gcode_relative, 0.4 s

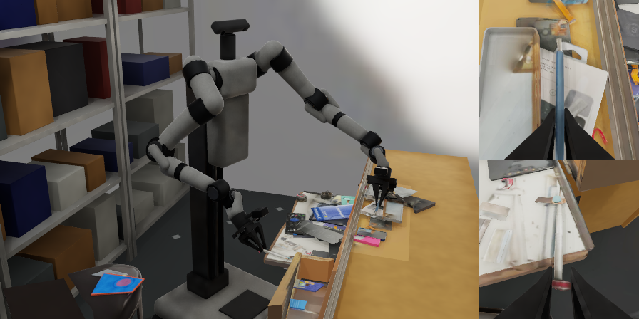R 405 -262 15, 75 6 -66, 9 -100 1, 18. L 619 140 98, 23 -63 -74, -95 -32 -2, 9. Base. Camera 1297 -1429 862, -61 72 -34, 76 65 0

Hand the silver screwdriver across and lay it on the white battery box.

T1 G91 G1 X0.1 Y0.5 Z-0.1 A0.1 B-0.1 C0.2 S0.0
T2 G91 G1 X-1.4 Y-2.8 Z0.5 A-0.2 B0.1 C-0.4 S22.3
